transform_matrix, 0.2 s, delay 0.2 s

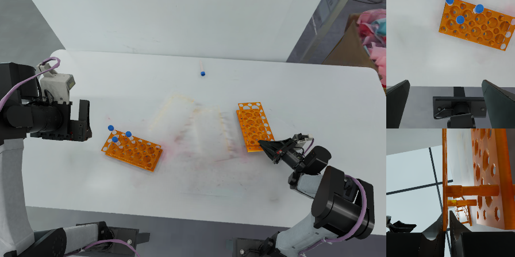R 377 -262 96, 74 65 -16, -19 -3 -98, 4. L 270 326 322, 48 2 -88, 0 -100 -3, 87. Camera 48 -17 854, 43 3 -90, 8 -100 1
right matrix: 0.645 -0.189 0.741 0.377 -0.758 -0.032 0.652 -0.262 -0.099 -0.982 -0.164 0.096; gripper: 0.004
left matrix: 0.876 -0.001 0.483 0.270 -0.014 -1.000 0.023 0.326 0.483 -0.027 -0.875 0.322; gripper: 0.087

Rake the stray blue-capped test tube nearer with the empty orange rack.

right matrix: 0.692 -0.123 0.711 0.430 -0.718 -0.024 0.695 -0.221 -0.069 -0.992 -0.105 0.136; gripper: 0.000
left matrix: 0.875 -0.001 0.484 0.270 -0.014 -1.000 0.023 0.326 0.484 -0.027 -0.875 0.322
